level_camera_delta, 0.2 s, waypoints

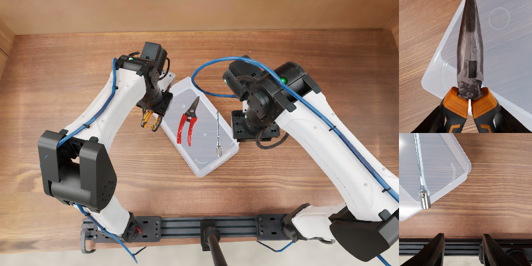R 124 562 174, 0 100 -1, 100 0 3, 33. L -131 671 300, 0 100 10, 93 3 -37, 43. Camera 788, 0 95 31, 100 0 0

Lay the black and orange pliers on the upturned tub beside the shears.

R500500500500500500501 L512486510504501494457
